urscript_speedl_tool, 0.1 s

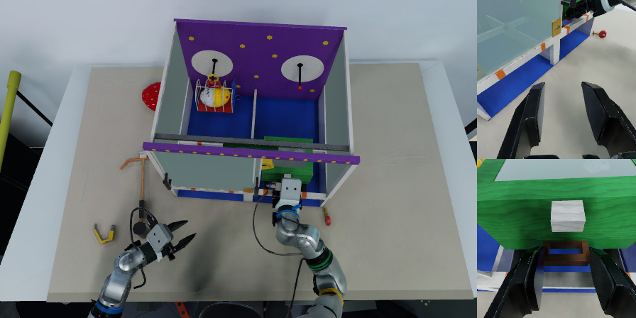R 120 929 310, 6 52 85, 100 0 -8, 44. L -145 895 179, 76 35 55, 59 0 -81, 37. Camera 1044, -1 92 39, 100 1 0

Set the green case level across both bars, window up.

speedl(in_tool([-0.002, -0.001, 0.005, 0.00, 0.00, 0.00]), a=5) # right
rq_move(255) # right
speedl(in_tool([0.000, 0.000, 0.000, 0.00, 0.00, 0.00]), a=5) # left
rq_move(146) # left
